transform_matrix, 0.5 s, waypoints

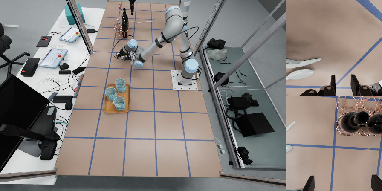R 556 -245 325, 3 -4 -100, 7 -100 4, 88. L 686 135 76, 54 -31 -78, 78 55 31, 28. Camera 449 1137 1026, -3 -49 -87, -100 -1 4
right matrix: 0.997 0.068 0.030 0.556 0.069 -0.997 -0.042 -0.245 0.027 0.044 -0.999 0.325; gripper: 0.088
left matrix: -0.334 0.775 0.536 0.686 0.776 0.549 -0.311 0.135 -0.535 0.312 -0.785 0.076; gripper: 0.028

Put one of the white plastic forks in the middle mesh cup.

left matrix: -0.489 0.697 0.525 0.631 0.531 0.715 -0.454 0.014 -0.692 0.057 -0.720 0.054; gripper: 0.027
